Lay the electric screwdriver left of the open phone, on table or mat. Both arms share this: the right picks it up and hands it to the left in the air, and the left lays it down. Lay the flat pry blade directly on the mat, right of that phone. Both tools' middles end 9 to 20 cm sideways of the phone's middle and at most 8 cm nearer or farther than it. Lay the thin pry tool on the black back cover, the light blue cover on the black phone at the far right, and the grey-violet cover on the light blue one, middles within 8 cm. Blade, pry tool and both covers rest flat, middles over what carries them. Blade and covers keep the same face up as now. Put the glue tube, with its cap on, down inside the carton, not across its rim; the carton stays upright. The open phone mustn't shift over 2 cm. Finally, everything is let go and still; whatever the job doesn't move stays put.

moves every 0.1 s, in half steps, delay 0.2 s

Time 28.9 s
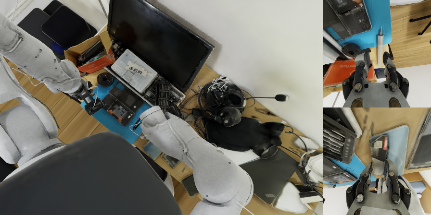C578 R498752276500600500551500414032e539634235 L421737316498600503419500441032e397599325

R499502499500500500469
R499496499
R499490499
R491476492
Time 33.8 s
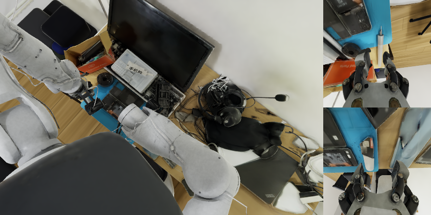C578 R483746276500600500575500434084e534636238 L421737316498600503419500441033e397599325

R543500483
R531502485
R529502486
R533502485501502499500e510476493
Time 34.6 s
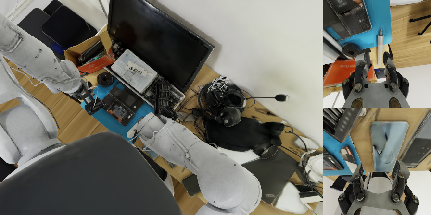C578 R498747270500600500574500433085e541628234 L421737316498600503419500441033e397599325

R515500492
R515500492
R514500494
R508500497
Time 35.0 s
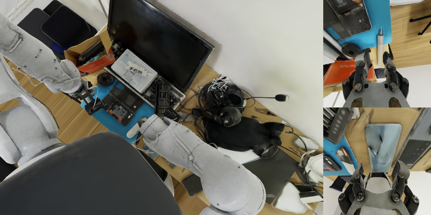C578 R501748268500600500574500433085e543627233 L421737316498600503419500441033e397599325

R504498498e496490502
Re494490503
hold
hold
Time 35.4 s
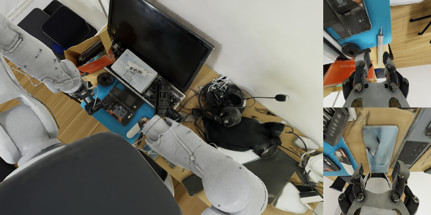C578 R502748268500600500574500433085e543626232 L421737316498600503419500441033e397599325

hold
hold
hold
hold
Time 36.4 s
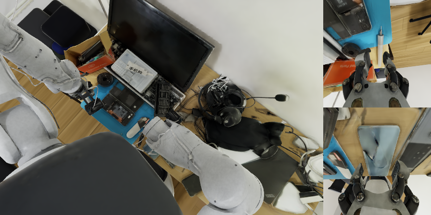C578 R502753267500600500574500433085e542629233 L421737316498600503419500441033e397599325

R501508501500500500471
R501504501500500500471
R499500501500500500481
R499500501500500500486
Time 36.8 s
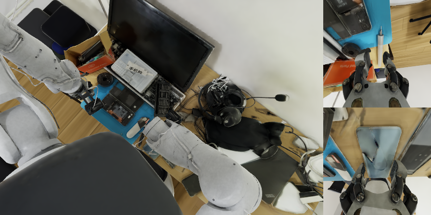C578 R502754267500600500574499433073e542631233 L421737316498600503419500441033e397599325

R499500501500500500486
R499500501500500500486
R500492500
R499484499
R491464492
R487448488
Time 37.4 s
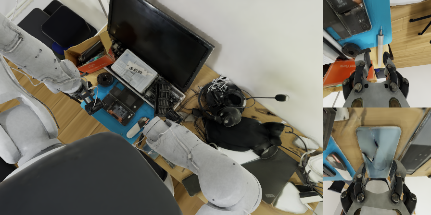C578 R502753267500600500574499433071e542630233 L421737316498600503419500441033e397599325

R490464493
R499486499
hold
hold
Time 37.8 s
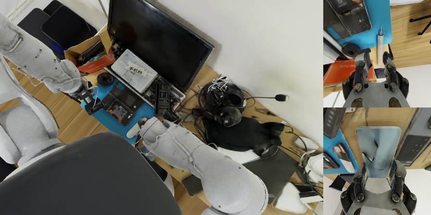C578 R500746266500600500574500433071e543625232 L421737316498600503419500441033e397599325

hold
R519498477500506500490
R536498452500512500490
R539498446500512500490
R536498446500510500490
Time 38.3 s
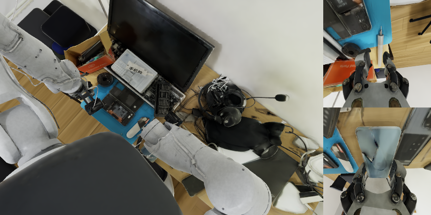C578 R503746261500600500571500430071e546624229 L421737316498600503419500441033e397599325

R540498442500512500490
R539500446497512500490
R539500446497512500490
R540498445500512500490e530482462
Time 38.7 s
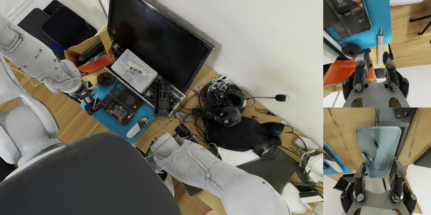C578 R510746252500600500566500425071e553621223 L421737316498600503419500441033e397599325

R540498445500512500490
R543500447499510499490
R547502446499510499490
R550502443500512500490
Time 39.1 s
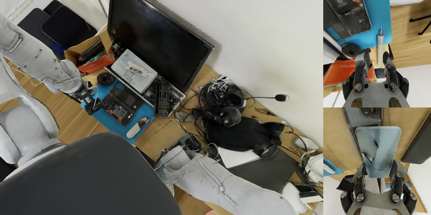C578 R519746240500600500559500419071e560619215 L421737316498600503419500441033e397599325

R532500462500508500490e525498458
R534500463500508500490e525498455
R541502456500510500490
R547502446499510499490
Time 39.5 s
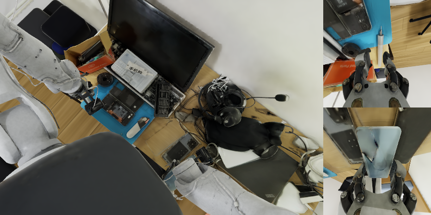C578 R526746232500600500555500416071e564617207 L421737316498600503419500441033e397599325

R534500460500508500490
R527504471499506501490
R526508475500506500490
R526508478e513506468
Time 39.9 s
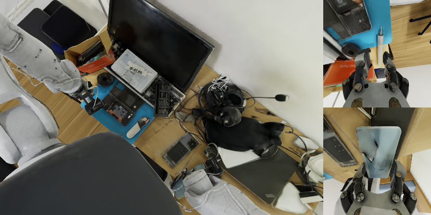C578 R533746224500600500550500413071e568615198 L421737316498600503419500441033e397599325

R520506481500504500490e510506471
R512506484
R512504487
R510508495
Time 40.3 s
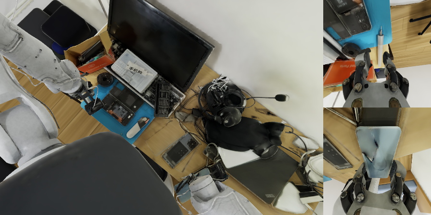C578 R538748219500600500547500412071e570616193 L421737316498600503419500441033e397599325

R506512500
R501512501
R500512500
R501512501
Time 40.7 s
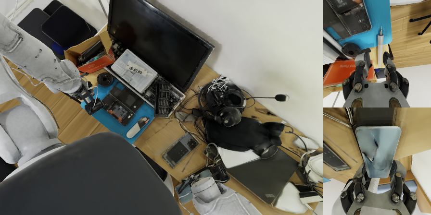C578 R539749219500600500546500411071e570617193 L421737316498600503419500441033e397599325

R500506500500502500518
R500502500500502500518
R500502500500500500514
hold
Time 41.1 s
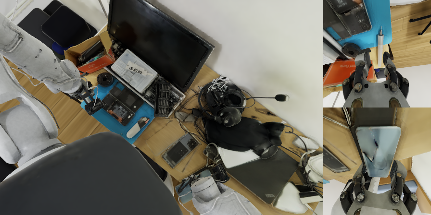C578 R539751219500600500546500411085e570618193 L421737316498600503419500441033e397599325

hold
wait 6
R499482501
R499464504
R489470533500494500500
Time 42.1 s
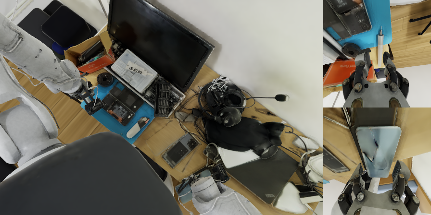C578 R539750219500600500546500411088e570618194 L421737316498600503419500441033e397599325

R478484559501490499500
R481494550503492500500
R481500547500490500500
R477504558500488500500
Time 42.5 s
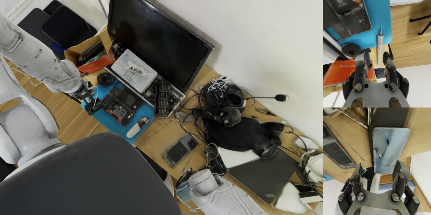C578 R536746226500600500550500413088e568615197 L421737316498600503419500441033e397599325

R473504568501488501500e489524539
R474504563500490500500e487524537
R473504568500488500500
R474504560500488500500
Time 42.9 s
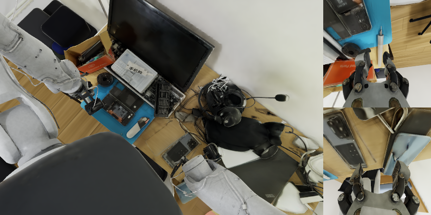C578 R532746239501600500557499418088e565618206 L421737316498600503419500441033e397599325

R486502539500494500500
R488502530500496500500
R488502530500494500500
R486500530501494501500
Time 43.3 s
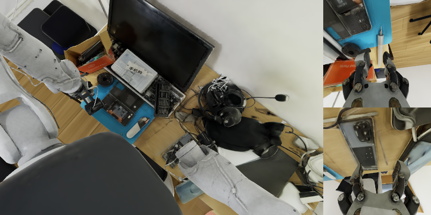C578 R528747248500600499562499421088e562621213 L421737316498600503419500441033e397599325

R491500524
R492500520500496500500e481492523
R494500516e478490523
R498500514
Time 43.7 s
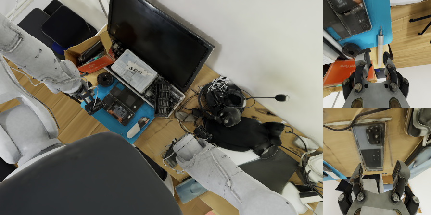C578 R526747253500600500564500423088e560621216 L421737316498600503419500441033e397599325

R499500513500498497500
R496500513
R493500513
R496500507
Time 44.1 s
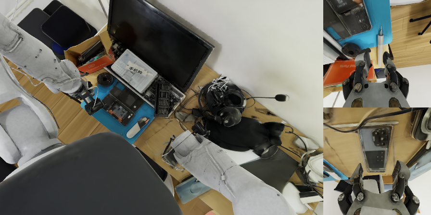C578 R525747255501600500566499425088e557621219 L421737316498600503419500441033e397599325

hold
hold
hold
R499518499
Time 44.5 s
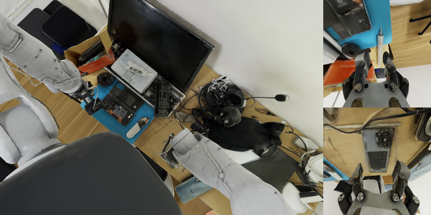C578 R524747257501600500566499425088e556621220 L421737316498600503419500441033e397599325

R500534500
R501532499
R501520499
R500512500
R501510499
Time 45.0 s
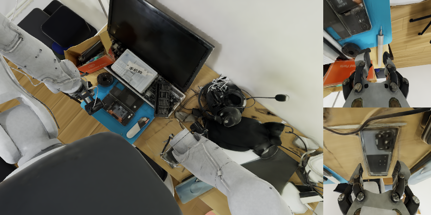C578 R524752257500600500566499425088e556625221 L421737316498600503419500441033e397599325

R503506500500498500469
R503502500500498500469
R501500501500500500479
R501500501500500500488
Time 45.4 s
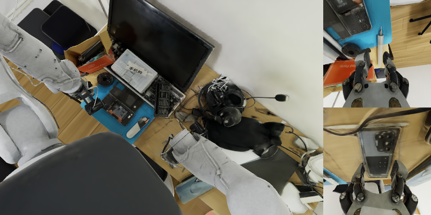C578 R524754257500600500566499425074e555626222 L421737316498600503419500441033e397599325

R501500501500500500488
R500500500500500500488
R500492500
R499484499
R491462492
R485446486
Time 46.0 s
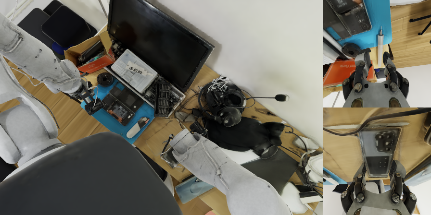C578 R524753257500600499567499425069e555624221 L421737316498600503419500441033e397599325

R490464493
R497488500
hold
hold
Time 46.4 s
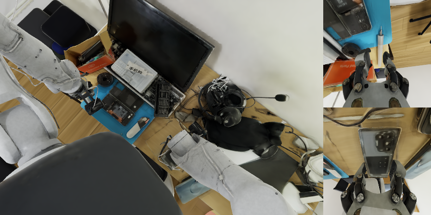C578 R522746255500600500567499425069e556620220 L421737316498600503419500441033e397599325

R492494471500504500490
R482490443500508500490
R479492446499506501490
R496496445500508500490
R510496436500512500490
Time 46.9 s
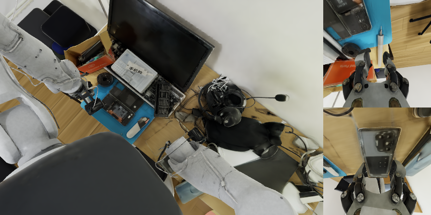C578 R520745248501600500564499423069e558619217 L421737316498600503419500441033e397599325

R509496446499508501490
R522498455500508500490
R541500450500510500490
R546502444500512500490
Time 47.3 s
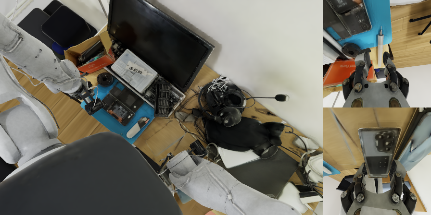C578 R521744238500600500559500419069e562618211 L421737316498600503419500441033e397599325

R546502447500512500490
R543502450499512499490
R539500457499510499490e522498444
R531500466500508500490e519500450
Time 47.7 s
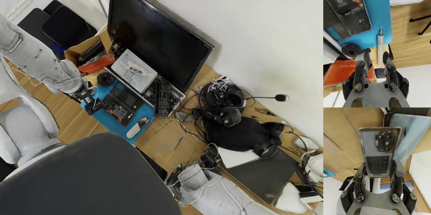C578 R531745226500600500551500414069e567615200 L421737316498600503419500441033e397599325

R515500481
R514506485
R515510487500502500490
R516510485
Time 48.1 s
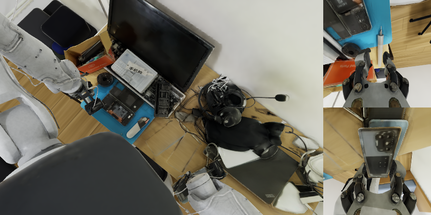C578 R535745222500600500548500412069e570615194 L421737316498600503419500441033e397599325

R515510490500504500490
R512508490
R508506494
R504508498
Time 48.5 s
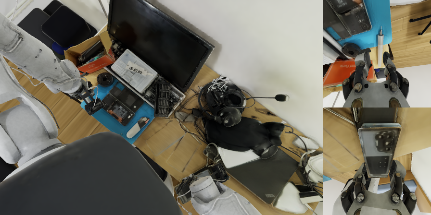C578 R538747219501600500547499412069e570616192 L421737316498600503419500441033e397599325

R503512500
R501512499
R500512500
R500508500500500500520
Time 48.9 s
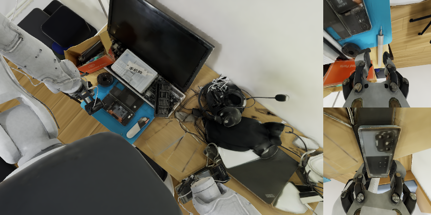C578 R539748219500600500546500411069e571617192 L421737316498600503419500441033e397599325

R500504500500500500520
R501500501500500500515
hold
hold
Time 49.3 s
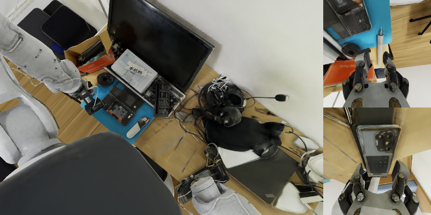C578 R539749219500600499546499411086e571618192 L421737316498600503419500441033e397599325

hold
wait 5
R501486499 L529500489500500500484
R503470497 L556500478500498500484
R503464494 L574500467497498497490
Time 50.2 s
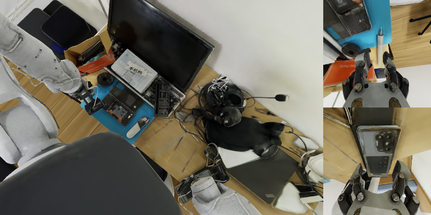C578 R539749219500600499546499411088e571617192 L422737316498600503419500441030e396601325

R501474496 L551500477
R512476484 L553500478
R523472469 L560500474500498500500
R531468463 L574500467
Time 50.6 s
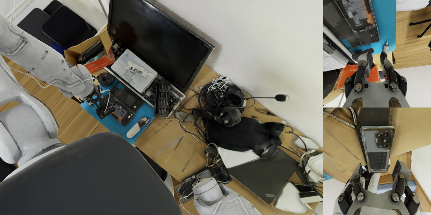C578 R540743218500600500547500411088e570612188 L433737312498600502420499440018e392610326

R520478475e498478455 L553500475
R523478472e497478451 L551502474499498499500e403718402
R528474461 L560502471e398762384
R538468456 L570502469497494500500e410784373
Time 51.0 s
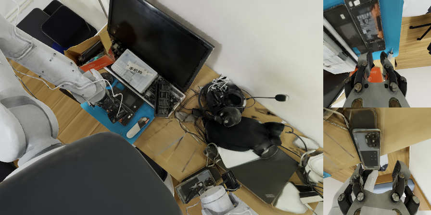C578 R545737212500600499547499412088e569605179 L446737307499600502420501440018e391624328

R526478469 L558502475e413762376
R511490488 L558502472e413776362
L558502472500498500500e424770373
L570500475e433766387
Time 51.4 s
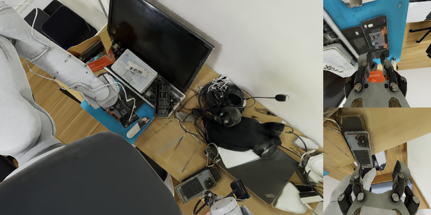C578 R551733206501600499546499411088e567600172 L457737301498600501422499437018e400631332

R496500499 L547500484e402762379
R496500499 L547500484500498500500e402758391
L559500478e418758403
L571500476501498499500e430756411
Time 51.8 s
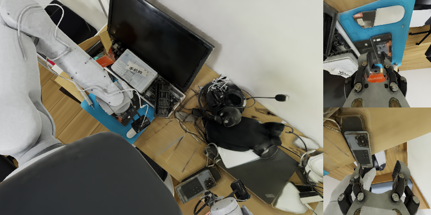C578 R551733206501600499546499411088e567600171 L467737297499600501422499437018e414632336

L547500484e403750413
L547500484e403750419
L559500478500498500500e421750424
L573500475e434748428
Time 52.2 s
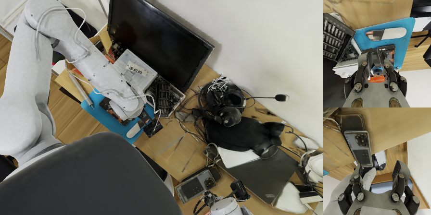C578 R550733206500600499546499411088e567600171 L478737293499600501424499436018e428633336

L549500483e411742434
L549500483501498499500e411742437
L559500478e427744438
L571498476500498497500e437742439
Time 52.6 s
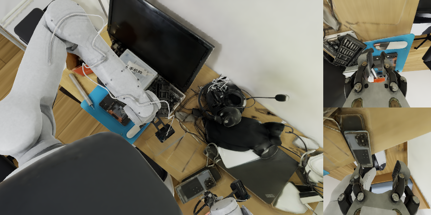C578 R550733206500600499546499411088e567600171 L490737288499600501425499434018e442634334

L549500485e419734449
L549504485e425730452
L560508482500496500500e440728450
L574508479e451724450
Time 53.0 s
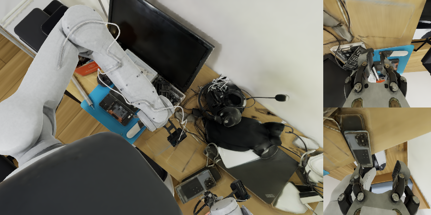C578 R550733206500600499546499411088e567600171 L501737284499600500425500434018e453635330

L549506488e433712463
L546512491e434708469
L556520492e446704464
L563522493e455698464
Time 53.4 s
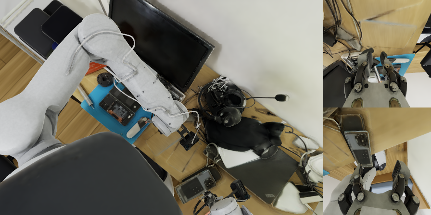C578 R550733206500600499546499411088e567600171 L513739280500600500426500433018e463635325

L542516498e441688478
L534516502e436682487
L533518500e439676490
L531518502e439670492
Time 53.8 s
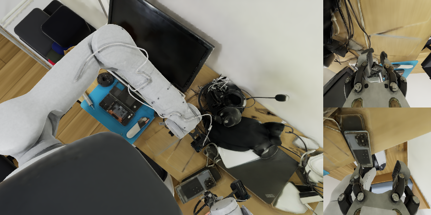C578 R550733206500600499546499411088e567600171 L522743279500600500426500433018e470636319

L526514502e436666498
L520512502e434662504
L516510501e432656508
L511508502e431652513
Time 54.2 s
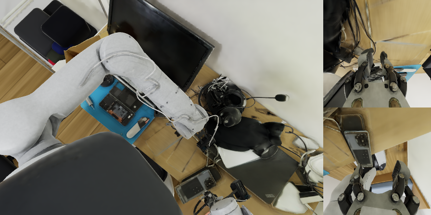C578 R550733206500600499546499411088e567600171 L528745279500600500426500433018e474637315

L511508502e431650515
L510508501e433646517
L510506501e433644517
L510506501e434642518
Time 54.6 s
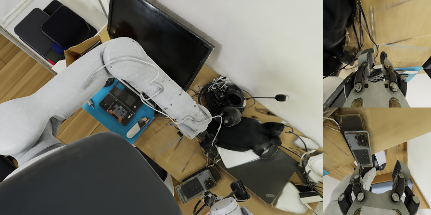C578 R550733206500600499546499411088e567600171 L530747279500600500426500433018e477637313

L507504501e433638522
Le430638525
Le428638528
Le428638528
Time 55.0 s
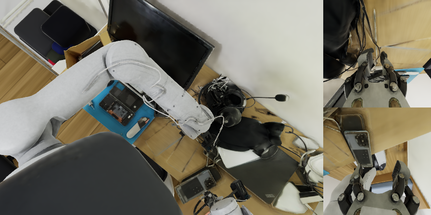C578 R550733206500600499546499411088e567600171 L532747279500600501426500433018e478637311

Le428638528
L519504479500498500500
L534504463
L538502462
L530502473e531488455
L519502482e525482464
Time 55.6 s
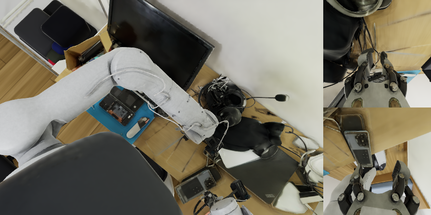C578 R550733206500600499546499411088e567600171 L537748274500600500427500432018e483637305

L515508495
L511514500
L508516494
L505514494e515490473
